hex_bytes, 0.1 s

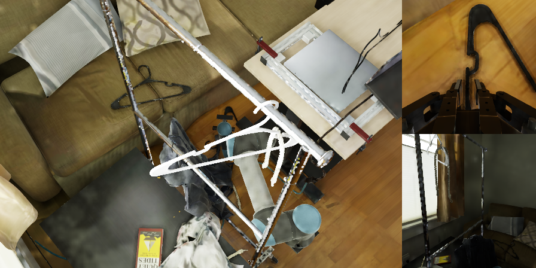R 137 2390 1222, 4 89 45, 100 0 -8, 19. Camera 1963, 0 90 44, 100 0 0

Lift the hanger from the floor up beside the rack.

8048007FD800800800C62
